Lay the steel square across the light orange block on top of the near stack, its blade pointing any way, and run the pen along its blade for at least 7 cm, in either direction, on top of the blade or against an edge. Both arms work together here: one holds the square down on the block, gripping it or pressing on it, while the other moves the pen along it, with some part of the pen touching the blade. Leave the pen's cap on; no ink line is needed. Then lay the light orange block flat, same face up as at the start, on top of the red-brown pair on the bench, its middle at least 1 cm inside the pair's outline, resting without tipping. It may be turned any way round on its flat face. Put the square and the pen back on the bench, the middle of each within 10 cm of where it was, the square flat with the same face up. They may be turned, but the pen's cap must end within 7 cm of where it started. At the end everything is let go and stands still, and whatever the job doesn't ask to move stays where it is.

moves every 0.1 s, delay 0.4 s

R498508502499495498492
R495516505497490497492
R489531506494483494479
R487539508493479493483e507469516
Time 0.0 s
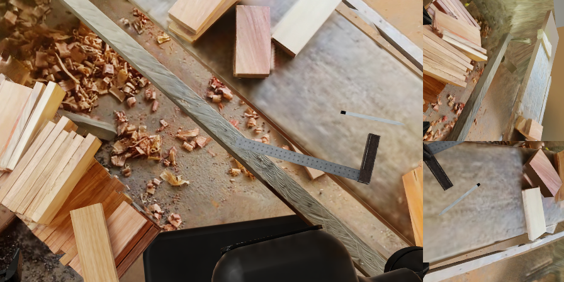C578 R614711308466582546579498561105e654683216 L407712253510557582599501487105e441728165

R486547507491475492472e508470528
R488550507490474491480
R487549507490475491473
R487546508491476491482
R490536506493482493482
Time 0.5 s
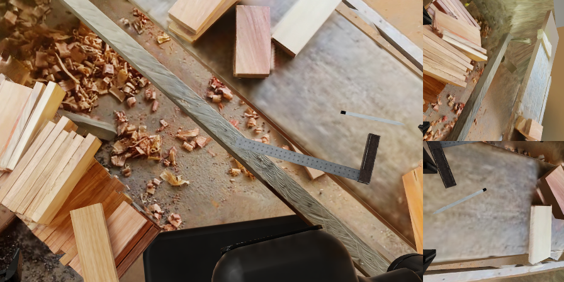C578 R610721313464587534560494579082e656675220 L407712253510557582599501487105e441728165

R493528503494487496489
R497515501496493498494
R499507500498498499500
R500502499
hold
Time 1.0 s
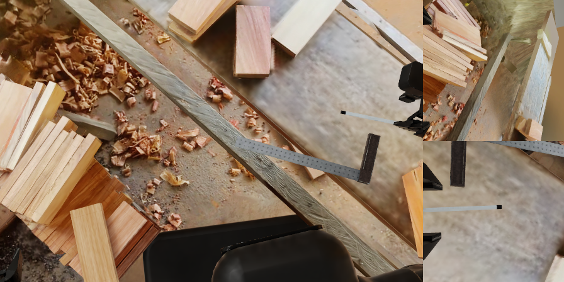C578 R604740317469594510525498597048e657668238 L407712253510557582599501487105e441728165

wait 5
R495508501500500500491 L511502506500503500500
R490515502500500500491 L522503511501506500500
R488521500499500500490 L539505520501512499492
R491522500499500500494 L549507525501515499492
R495519499 L557508529502517499489
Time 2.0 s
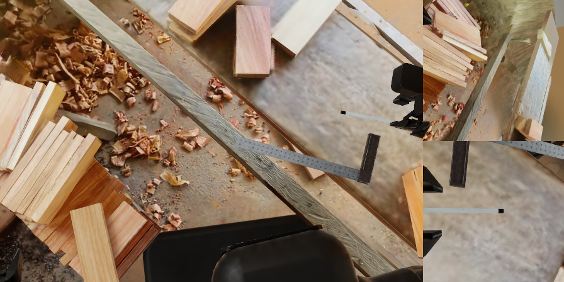C578 R604744317470595507521500598043e656668242 L407712253510557582599501487105e441728166

R498516500 L560507530502518498493
R499512500 L562508530502519498491e492503516
R499509499 L561508530502519499493
R500505500500500500468 L561507528502518499490
R500502500500500500468 L563507528502518498493
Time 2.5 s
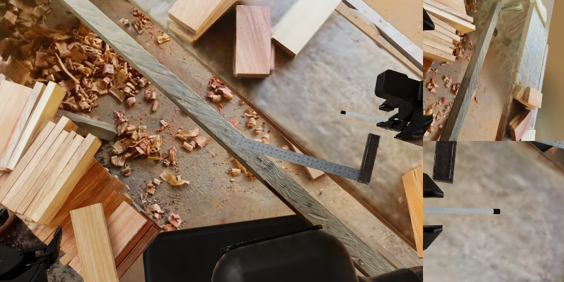C578 R600752318470595507521499598032e655669247 L428716265529555578594500465095e442731170

R501501499500500500478 L564507527501519498490
R501500499500500500495 L563507526501519499493
R501500499500500500495 L559506523494509495491
R501500499499500500494 L554507521488501490494
L534500512491499495500
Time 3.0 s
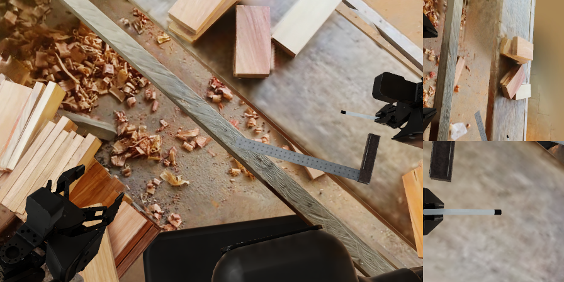C578 R599755318470595507521500598006e655669248 L457720281553551568579500438082e437733181

R500488500 L532500511485494495495e458468545
R499475501 L535501516477487492495e446455548
R488468503498507504494 L551499519468482487492e448449555
R479469503494514508494 L562495519461478483494e457452562
R472477503490519511494 L568495519452473480492e472460566
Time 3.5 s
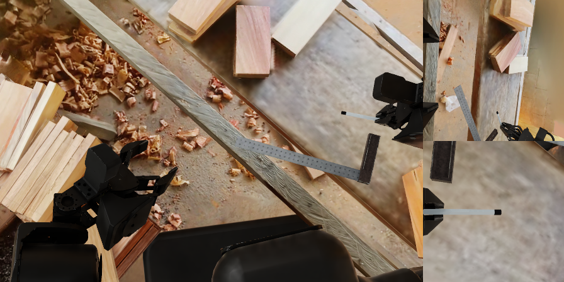C578 R600754317470595506521501598006e655669248 L481723292565551556571486431072e434734203

R470484504488522512494 L566502521442468479495e492472567
R470489504487523512494 L565512522434466480493e513485565
R469490503487524512494 L564524521429468483495e530496562
R468492502486524513494 L567534518429473485492e545505555
R469493502485524513494 L569537513436479488494e553510546
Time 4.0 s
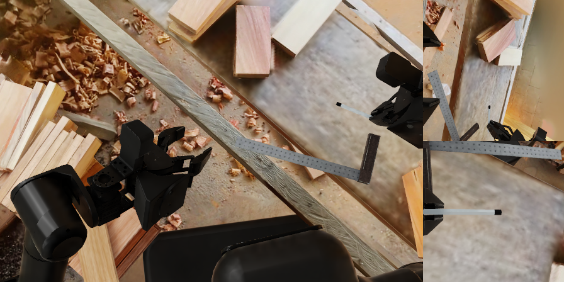C578 R591744315460592500541518589006e654668251 L500721300569547555571470436062e427728215

R470495501486523512494 L568531509455486490492e552510534
R471496500486522512494 L560517511474490491494
R478498499489517510494 L553514516488495496491
R485500499491513507494 L554515516497499499494e529492525
R492500499495507503494 L543514513500500500493e515488523
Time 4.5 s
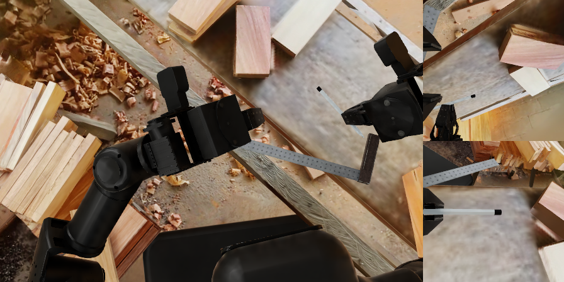C578 R574739314440580499566549557006e652668257 L527725311568563538565424511052e439728235

R497500499 L531513510
L516507505
L505503502
L500500501
hold
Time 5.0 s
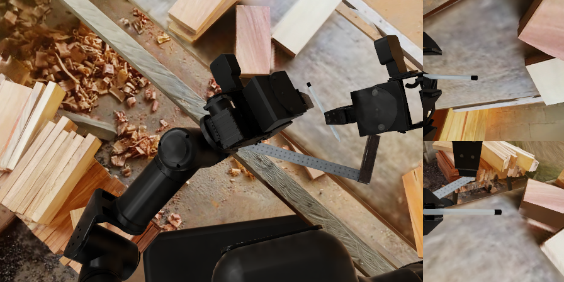C578 R565738314432573502570564532006e652669257 L552732319570564532558423527042e455728246

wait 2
L507504503500500500493
L513508505500500500493
L516512504499500500490
L515513505499500500493e500491511
L513512505499500500495e496488513
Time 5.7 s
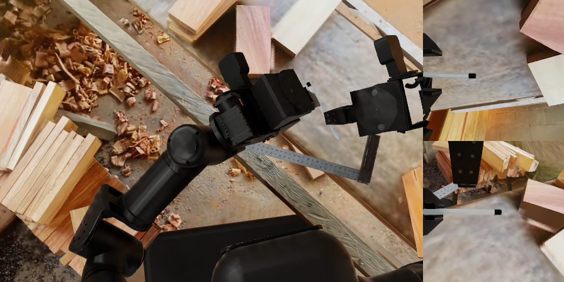C578 R565738314432573502570564532006e652669257 L555734320570564532558423527039e457727248

L509512505
L505508502500500501471
L502503500500500500472
L500500500500500500482
L500501500500500500493
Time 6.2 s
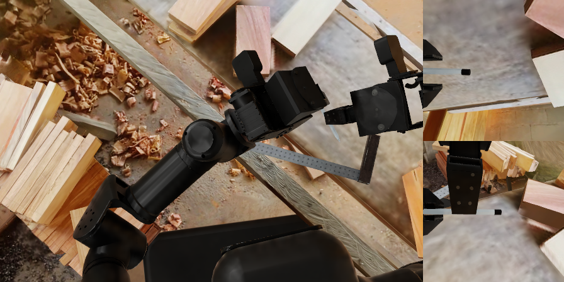C578 R565738314432573502570564532006e652669257 L562738322570564532557423528029e459724251

L500501500500500500493
L500501500500500500493
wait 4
R500500500500500500538
R500500500500500500538
R500500500500500500531
R500500500500500500512
hold
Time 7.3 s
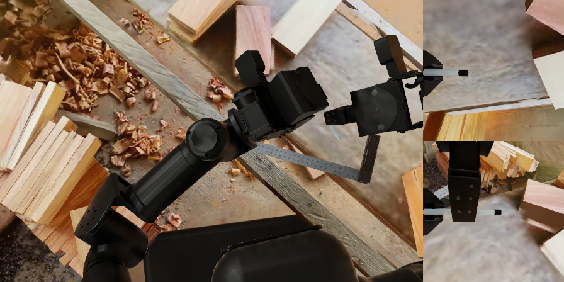C578 R565738314432573502570564532009e652669257 L563740323570564532558423527007e460724252

hold
hold
hold
R508493499 L490492496
R515486498 L480485492
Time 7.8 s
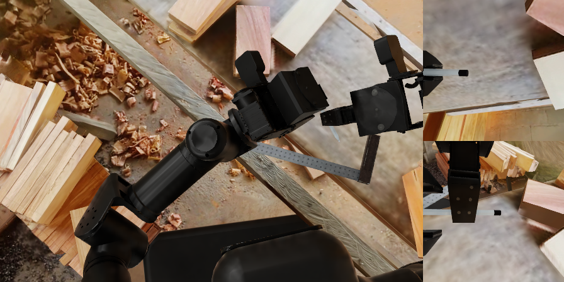C578 R565738314432573502570564532043e652669256 L563740323570564532558423527007e459724251

R523487494499505496500 L462483487501498499493
R525491489498509491500 L450485482501496499493e455504477
R522497484497513485500 L440492479502495499493e448504467
R518500483496515482500 L439495477503496499493
R516504479494516481500 L438500476503496499493
R517506478494516481500 L438499476503495499493
R516507476494516481500 L438500475503495499493e456490445
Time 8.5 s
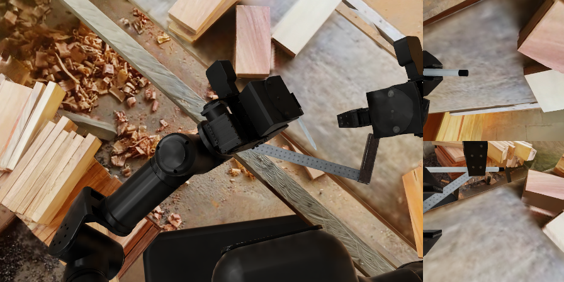C578 R574734311440580507578557524043e655669249 L546735316569564535557423529007e445725243

R515508476494516480500 L438501475503496499493e458483443
R513508476494515482500 L438503474502495500493
R512508477494513483500 L437504473502495500493
R510507482495510487500 L440506469502495500493
R506506485496507491500 L439508468502495501493
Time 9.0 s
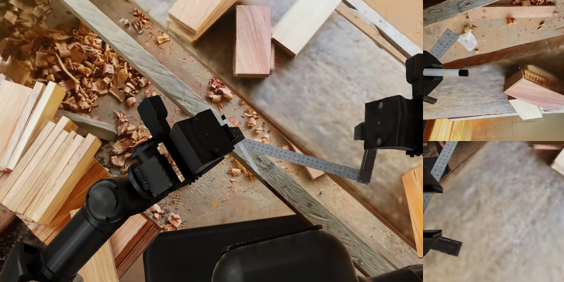C578 R585736303475596513596526493043e657668239 L515735303567560543553420529007e421720218

R503504491498504495500 L447509472501494501493
R500502495 L466508479501497501493e481385510
R499502497 L465510473500499501493
R500502498 L451512466500497500493
R500502498 L438516463501494502493
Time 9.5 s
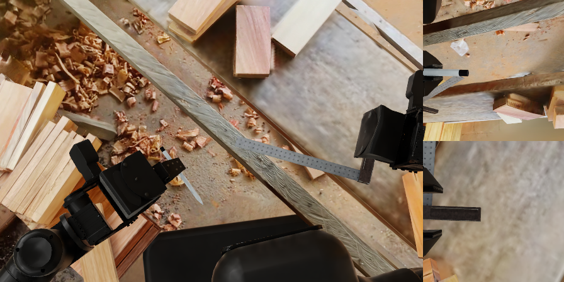C578 R591738296501600509596502473043e657668238 L487736289564557552549418530007e402695191

R500501498 L440516461501494501493
Re500493502 L440516462501494501493
Re500493502 L440516462501494501493
L441516462501494501493
L441516461501494501493
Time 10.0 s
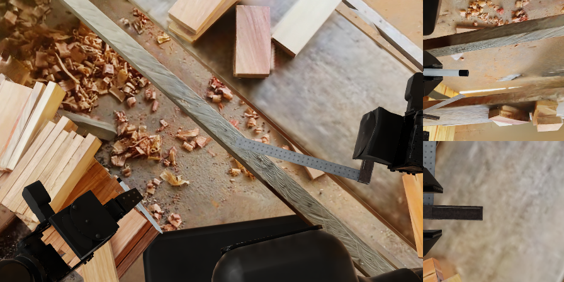C578 R591739295502600509596500472043e657667239 L463741272561554558546416529007e402642196

L441516461501494501493
L443516461501494501493
L445515462501495501493
L457513470501496501493
L467510478501497501493
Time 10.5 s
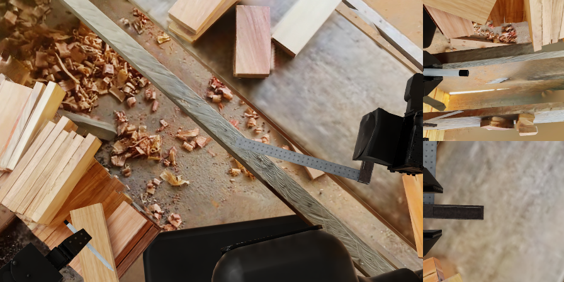C578 R591739294503600509596500472043e657666239 L435747252556551566543415529007e405635194

L484505488
L493503495
hold
hold
hold
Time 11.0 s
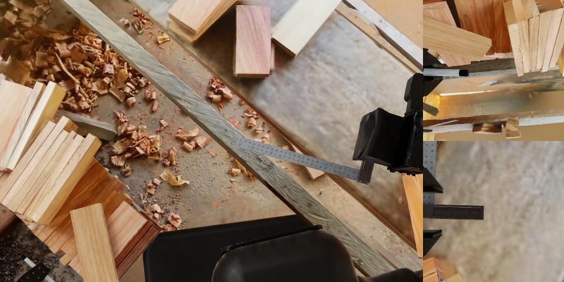C578 R591739294502600509596500472043e657666239 L415752237551549570542414530007e403640192

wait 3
R500509501500501500500
R499518502500503500500
R500525499
R501528498
R502526498
R502523497
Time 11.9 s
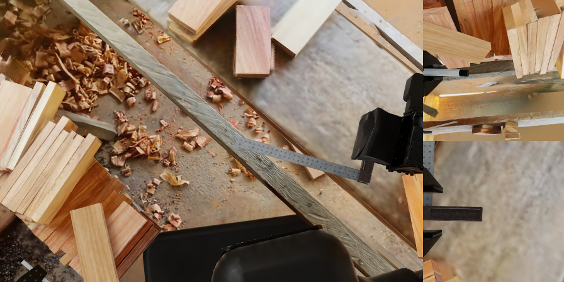C578 R590741295502600510596501471043e656666240 L414753236551549571542414530007e403641192

R502517498
R502513498
R502507499499500500460
R502503499499500500460
R502502500500501500468
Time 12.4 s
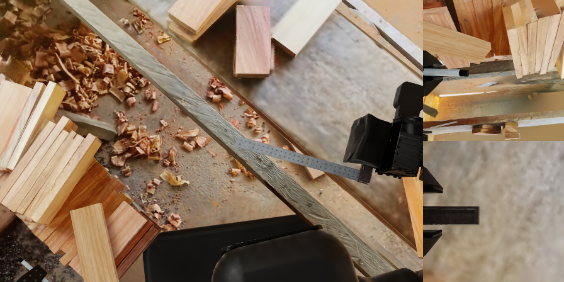C578 R590752295502600509595501470043e656667244 L414753236551549571542414530007e403641192

R502501500500501499471
R502501500500500499471
R501501499499500500471
R499494500
R497487500
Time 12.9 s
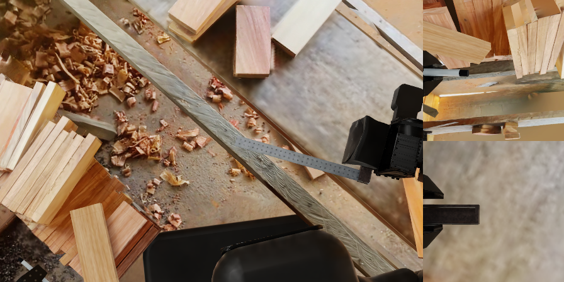C578 R590754295502600509595501470029e656668245 L414753236551549571542414530007e403641192

R493477503
R490470504
R491472505
R493477506
R496486504
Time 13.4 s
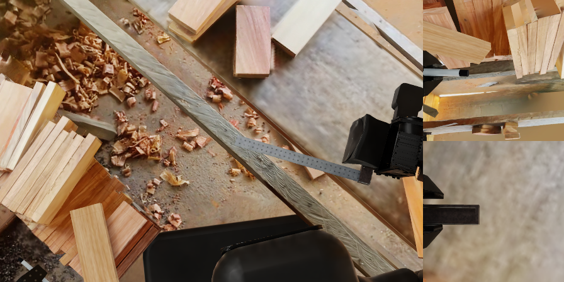C578 R589751294502600506595500469029e656667245 L414753236551549571542414530007e403641192

R498493503
R499498502
R500498502
R500498502
R500498502
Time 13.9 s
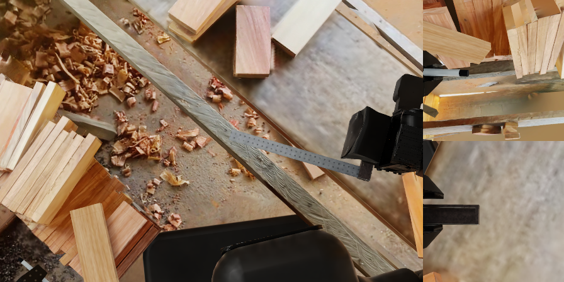C578 R586742295502600507595500469029e656667245 L414753236551549571542414530007e403641192

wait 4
R488500498500498499490
R476501497500496499490
R455502493500492501490
R444503490500491501490
R435505487500489500490
R432506486499488500490
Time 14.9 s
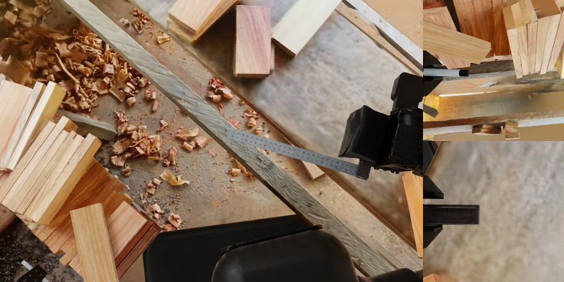C578 R584741295503600508595500470029e654668249 L414753236551549571542414530007e403641192

R431509485499487501490
R432512486499488500490
R434516485499488500490e430508560
R434519485499488500490e425502551
R439521487500489499490
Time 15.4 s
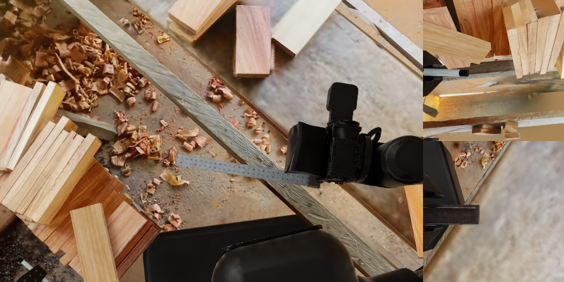C578 R555742291501600509599500485029e639674277 L414753236551549571542414530007e403641192

R439524487501489500490
R440529484500489500490e426505520
R441532483499489499490e425502513
R445532487501490498490
R444533487501490499490
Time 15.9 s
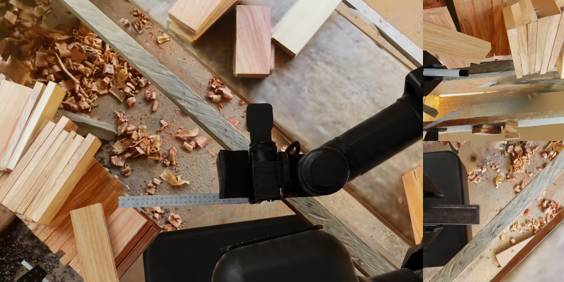C578 R523750283499600509600501504029e604680300 L414753236551549571542414530007e403641192

R450533485500490500490
R455532486500491500490
R471532492500495500490
R484531495
R496527498
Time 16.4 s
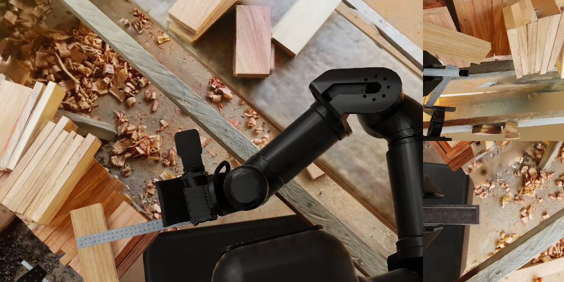C578 R494765274498600508597500523029e572685303 L414753236551549571542414530007e403641192

R499521497
R501515498e502516494
R501512498e504516495
R502508497
R502504498
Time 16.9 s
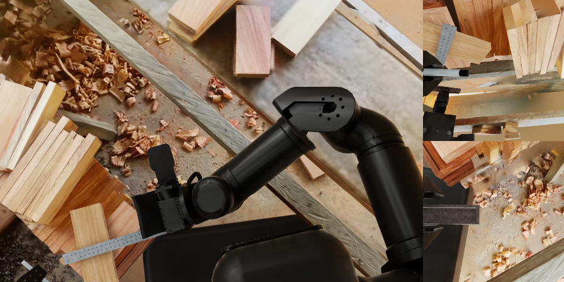C578 R483778271497600508596501529029e559691298 L414753236551549571542414530007e403641192

R502502498
R502502499
R502502499
R502502499
R501501499
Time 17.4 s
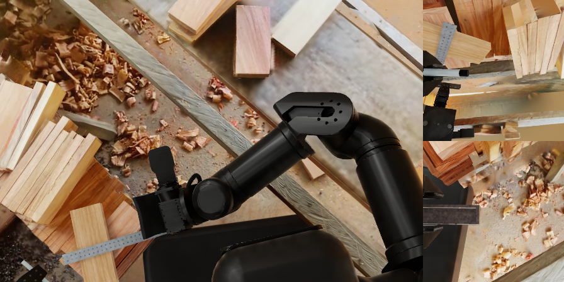C578 R483782271497600508596501529029e560696297 L414753236551549571542414530007e402641191

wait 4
L507503507503497503493
L513505515507495507493
L525507525513492511493
L531509531518489515493
L538510534520488514493
L537510535520487515493
L530510528516489512493
L524512518512491509493
L513517510506495506493
